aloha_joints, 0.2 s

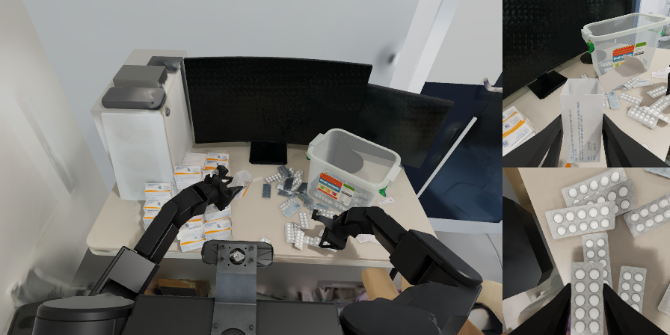R joints -47 41 62 -61 -44 49 39, 480 -256 42, 15 39 -91, 93 -38 -1, 33. L joints 31 -18 -27 87 26 -24 -30, 552 45 230, 68 -68 -26, -73 -67 -16, 39. Camera -124 -22 945, 73 2 -69, 4 -100 1
[0.533, -0.307, -0.466, 1.511, 0.449, -0.416, -0.517, 0.39, -0.814, 0.721, 1.077, -1.067, -0.764, 0.857, 0.681, 0.33]

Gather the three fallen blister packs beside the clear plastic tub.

[0.533, -0.307, -0.466, 1.511, 0.449, -0.416, -0.517, 0.37, -0.817, 0.732, 1.062, -1.054, -0.786, 0.828, 0.695, 0.28]
